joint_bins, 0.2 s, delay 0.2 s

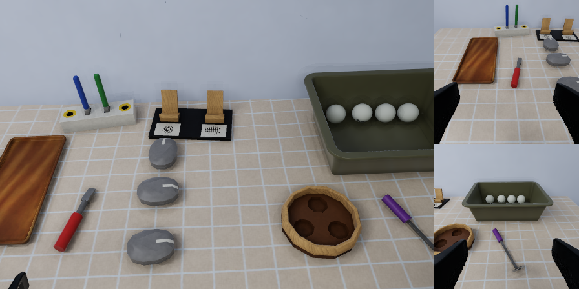R joints -2 -1 5 1 15 -1, 179 -298 158, 97 -1 -26, -1 -100 2, 100. L joints 1 1 1 1 24 -2, 173 300 147, 93 3 -36, 2 -100 -3, 100. Camera 10 27 525, 70 1 -71, -1 -100 -2

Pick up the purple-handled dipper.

130 190 102 126 133 126 205 128 128 128 128 128 128 255
